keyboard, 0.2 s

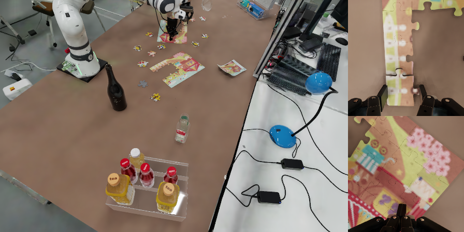R 30 856 1310, -1 100 1, 59 1 -81, 0. L 138 857 1561, 1 100 0, -100 1 5, 54. Camera 873, 5 82 56, 100 -6 0

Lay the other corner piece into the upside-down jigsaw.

L> f1 x40
